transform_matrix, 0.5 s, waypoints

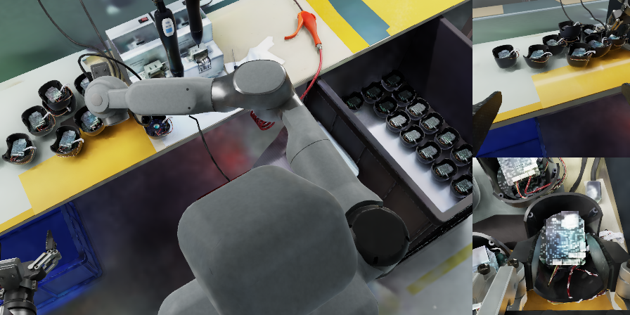R 736 19 40, 55 -9 -83, -15 -99 0, 46. L 418 329 157, 92 -27 -30, -28 -96 0, 100. Camera -74 93 1089, 40 -24 -88, -51 -86 0
right matrix: 0.822 -0.150 0.550 0.736 -0.122 -0.989 -0.087 0.019 0.557 0.004 -0.831 0.040; gripper: 0.046
left matrix: 0.290 -0.279 0.915 0.418 -0.085 -0.960 -0.265 0.329 0.953 -0.001 -0.303 0.157; gripper: 0.100

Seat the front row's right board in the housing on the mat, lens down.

right matrix: 0.821 -0.150 0.551 0.737 -0.122 -0.989 -0.086 0.018 0.557 0.004 -0.830 0.031; gripper: 0.026
